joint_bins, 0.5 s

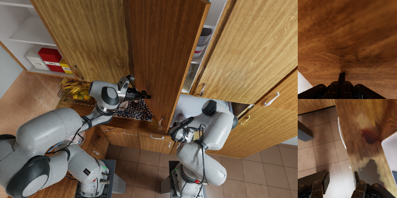R joints -34 79 15 -127 -7 201 -92, 357 -296 64, 9 30 -95, 92 -39 -4, 51. L joints -36 -30 2 -152 -77 146 30, 374 -44 737, 22 -82 -54, -20 -57 79, 0. Camera -150 -37 1557, 53 -1 -85, 2 -100 2

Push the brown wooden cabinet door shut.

128 128 128 128 128 128 128 142 119 156 113 151 95 161 140 1
